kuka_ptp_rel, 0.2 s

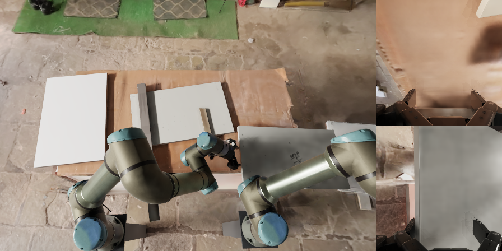R joints 18 -49 83 -89 -79 -73, 340 -804 -7, 1 59 -80, 2 80 59, 87. L joints 23 -49 105 -182 -106 20, 343 -297 17, -2 -63 -77, 100 -3 0, 88. Camera 7 -13 1176, 41 -2 -91, -3 -100 1

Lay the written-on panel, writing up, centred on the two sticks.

R: PTP_REL {A1 -0.19, A2 1.22, A3 -2.28, A4 3.60, A5 0.37, A6 -0.55}
R: GRIP(87.0)
L: PTP_REL {A1 0.00, A2 0.04, A3 -0.19, A4 0.19, A5 0.00, A6 0.00}
L: GRIP(87.5)
